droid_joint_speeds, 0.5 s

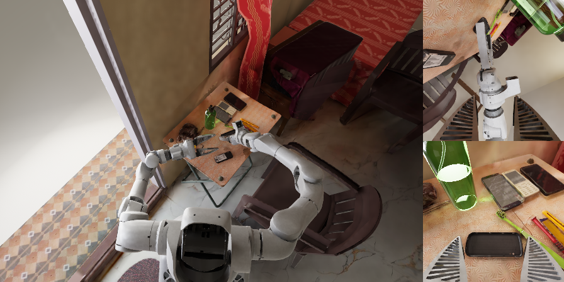R joints 16 -43 -90 -83 85 -30 -15, 690 -93 19, 56 32 -76, 49 -87 0, 118. L joints 35 21 13 -57 -172 60 46, 550 -4 154, 38 -93 0, 65 26 72, 68. Camera -123 -3 1322, 50 1 -86, 7 -100 3

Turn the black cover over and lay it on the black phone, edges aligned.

[0.00, 0.01, -0.01, 0.01, 0.00, 0.00, 0.00, 0.00, 0.00, 0.00, 0.00, 0.00, 0.00, 0.00, 0.00, 0.43]
